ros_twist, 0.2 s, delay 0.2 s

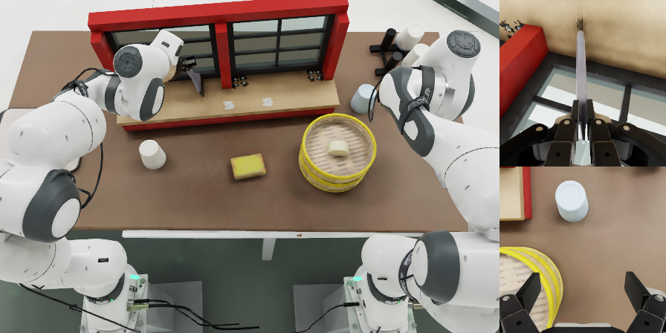R 462 -439 205, 27 2 -96, 7 -100 0, 88. L 598 186 191, 59 -20 -78, -9 94 -32, 11. Camera -175 -22 1135, 42 1 -91, 0 -100 -1

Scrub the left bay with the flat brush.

right_twist: {linear: {x: 0.000, y: 0.000, z: 0.000}, angular: {x: 0.00, y: 0.00, z: 0.00}}
right_gripper: {position: 0.088}
left_twist: {linear: {x: 0.011, y: -0.069, z: -0.004}, angular: {x: -0.02, y: 0.00, z: -0.01}}
left_gripper: {position: 0.000}
